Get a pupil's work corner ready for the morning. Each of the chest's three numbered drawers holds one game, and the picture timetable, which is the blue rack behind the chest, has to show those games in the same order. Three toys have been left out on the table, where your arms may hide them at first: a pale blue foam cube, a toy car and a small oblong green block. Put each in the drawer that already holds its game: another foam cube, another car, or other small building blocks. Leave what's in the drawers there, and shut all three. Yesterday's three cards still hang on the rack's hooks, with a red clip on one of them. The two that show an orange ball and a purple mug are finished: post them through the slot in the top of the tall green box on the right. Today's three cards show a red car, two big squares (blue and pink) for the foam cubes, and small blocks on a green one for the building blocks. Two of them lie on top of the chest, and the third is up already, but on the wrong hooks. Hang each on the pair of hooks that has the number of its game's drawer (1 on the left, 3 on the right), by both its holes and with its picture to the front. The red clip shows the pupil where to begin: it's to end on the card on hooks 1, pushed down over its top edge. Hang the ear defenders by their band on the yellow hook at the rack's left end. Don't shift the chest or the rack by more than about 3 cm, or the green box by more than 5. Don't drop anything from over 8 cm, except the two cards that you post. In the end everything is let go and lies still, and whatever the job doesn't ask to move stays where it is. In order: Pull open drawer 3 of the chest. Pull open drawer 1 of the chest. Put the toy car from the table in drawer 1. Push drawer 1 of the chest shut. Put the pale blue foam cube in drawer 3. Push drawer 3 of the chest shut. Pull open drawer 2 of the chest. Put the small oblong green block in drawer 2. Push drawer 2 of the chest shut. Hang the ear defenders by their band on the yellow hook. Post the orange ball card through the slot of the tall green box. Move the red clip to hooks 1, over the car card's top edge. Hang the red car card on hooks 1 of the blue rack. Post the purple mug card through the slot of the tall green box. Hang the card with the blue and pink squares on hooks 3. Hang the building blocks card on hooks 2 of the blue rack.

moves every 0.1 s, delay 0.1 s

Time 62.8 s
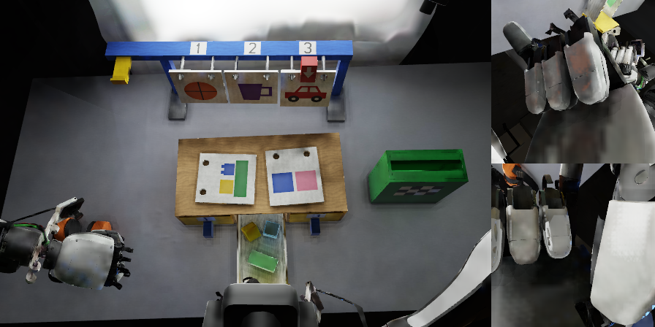C569 R498694253502600508597500475030 L421697273491594468598502479030

hold
hold
R500509501
R500517502
R500516512
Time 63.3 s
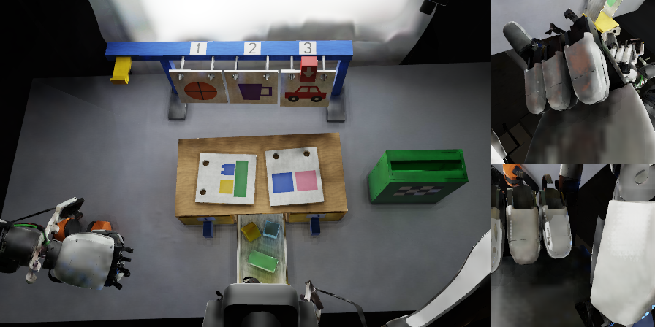C569 R498696254502600508597501475030 L421697273491594468598502479030

R500510522
R500502532
R502501538
R503500540503501499500
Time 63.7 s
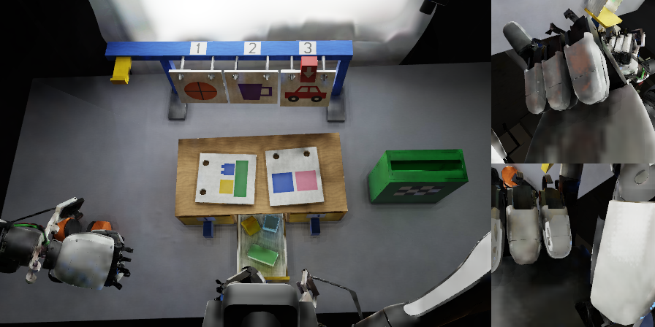C569 R497700260501600505597500476030 L421697273491594468598502479030

R503500539
R503500538
R503500538
R503500537
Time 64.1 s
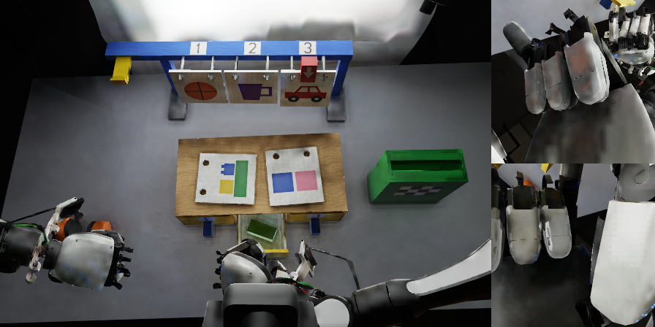C569 R497700273501600506597500476030 L421697273491594468598502479030

R503500532
R503500525
R503500520
R502500517
